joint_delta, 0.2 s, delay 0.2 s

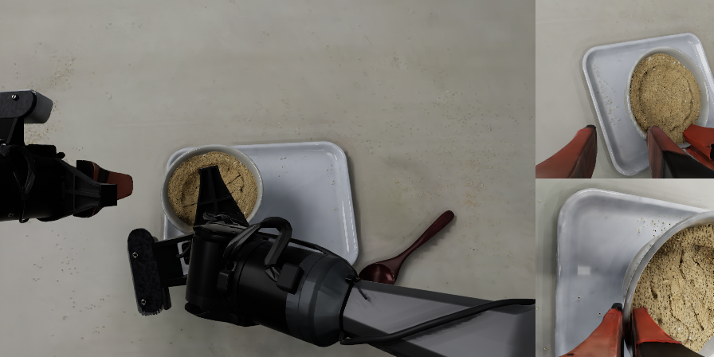R joints 64 111 -76 -27 46 -19, 251 57 80, 43 9 -90, 89 16 43, 6. L joints -2 81 -44 -50 45 45, 295 176 147, 37 -53 -76, -32 -85 43, 31. Camera 64 9 642, 42 -2 -91, -4 -100 0

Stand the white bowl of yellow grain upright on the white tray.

R500530531465460540495 L500500505493498500499
